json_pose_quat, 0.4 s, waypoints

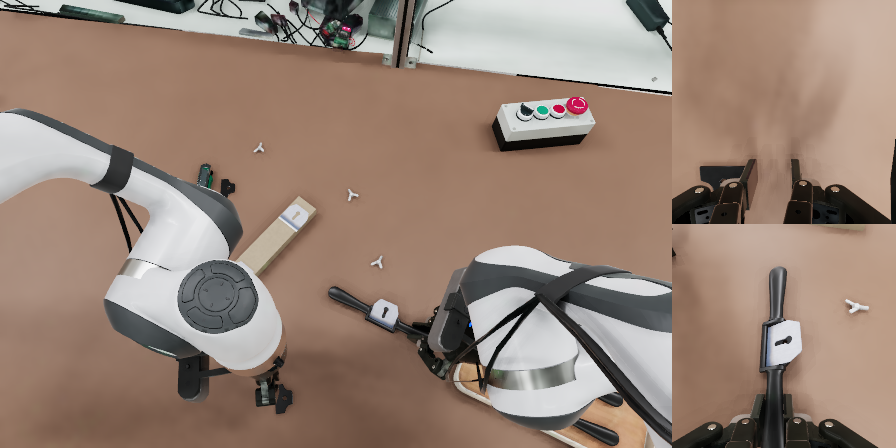R 363 -96 16, 16 55 -82, 96 -28 0, 19. L 267 131 21, -1 -1 -100, 96 29 -1, 32. Camera 158 5 771, 45 8 -89, 17 -98 0
{"right": {"position": [0.363, -0.096, 0.016], "rotation": [0.178, -0.764, -0.573, -0.239], "gripper": 0.019}, "left": {"position": [0.267, 0.131, 0.021], "rotation": [0.000, -0.596, -0.803, 0.007], "gripper": 0.032}}

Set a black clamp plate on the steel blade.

{"right": {"gripper": 0.000}, "left": {"position": [0.231, 0.086, 0.035], "rotation": [0.000, -0.605, -0.796, 0.006]}}
